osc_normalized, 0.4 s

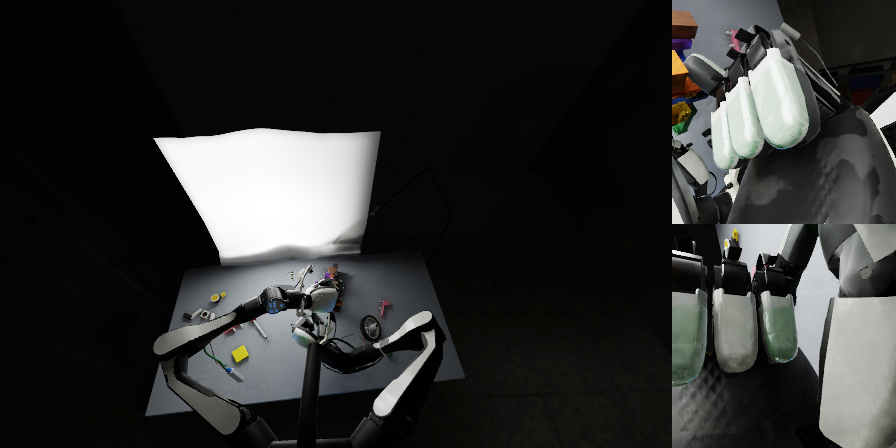R 343 34 128, 57 -2 -82, -10 -99 -4, 8, tips 44 87 62, 47 56 70, 19 76 -1, 32 72 -13, 47 73 -29. L 399 -14 271, 56 -5 -83, -17 -98 -5, 14, tips 15 -91 64, 20 -53 70, 9 -76 -4, 27 -74 -14, 44 -77 -30. Camera -43 -41 1200, 63 -2 -78, -2 -100 1

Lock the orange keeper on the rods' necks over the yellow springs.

[0.000, 0.000, 0.000, 0.000, 0.000, 0.000, 1.00, 0.000, 0.000, 0.000, 0.000, 0.000, 0.000, 0.000, 0.000, 0.000, 0.000, 0.000, 0.000, 0.000, 0.000, 0.000, 0.029, -0.005, -0.022, -0.004, 0.003, 0.002, 1.00, 0.000, 0.000, 0.000, 0.000, 0.000, 0.000, 0.000, 0.000, 0.000, 0.000, 0.000, 0.000, 0.000, 0.000, 0.000]
